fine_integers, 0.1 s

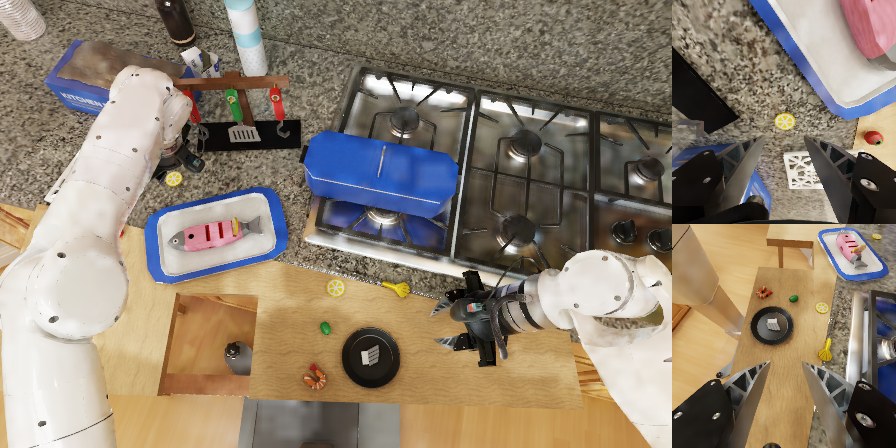R 303 -232 121, -5 53 -85, 99 11 0, 42. L 626 332 73, 15 30 -94, -91 41 -2, 50. Camera 174 -56 849, 40 2 -92, 5 -100 0
30294,-23180,12125,-17899,-19990,-5148,4181,62580,33217,7346,-15418,23766,2486,4978

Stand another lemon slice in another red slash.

30299,-23178,12127,-17904,-19996,-5148,4234,62810,33470,6817,-15165,23628,2723,5015
